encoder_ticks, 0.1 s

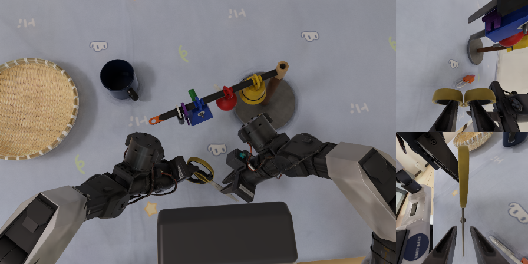R joints 37 110 -66 19 27 -25, 248 -41 103, -21 61 -76, 83 -30 -47, 23. L joints -38 102 -49 -13 -20 -56, 285 36 133, 15 -71 -68, 20 -65 73, 17. Camera 168 32 1002, 23 -2 -97, -8 -100 0
2464,3301,1297,2267,2358,1759,23,1621,3204,1490,1897,1820,1410,17

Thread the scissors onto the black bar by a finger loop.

2472,3315,1302,2249,2354,1767,23,1621,3204,1490,1897,1820,1410,0
